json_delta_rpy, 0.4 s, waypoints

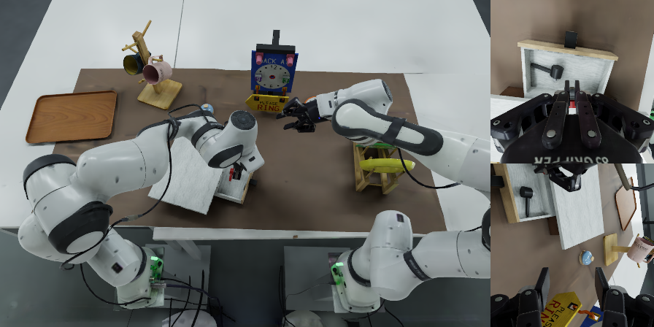R 431 -119 266, 13 76 -64, 33 57 75, 48. L 306 35 118, 1 7 -100, -99 14 0, 9. Camera -168 -4 1145, 44 1 -90, 2 -100 0

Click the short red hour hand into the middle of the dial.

{"right": {"position": {"x": 4.9, "y": 2.2, "z": 0.9}, "rotation": {"roll": -0.3, "pitch": -0.1, "yaw": 0.1}, "grip": 0.54}, "left": {"position": {"x": 30.1, "y": -29.7, "z": 16.6}, "rotation": {"roll": -1.1, "pitch": 10.0, "yaw": 35.6}, "grip": 0.00}}
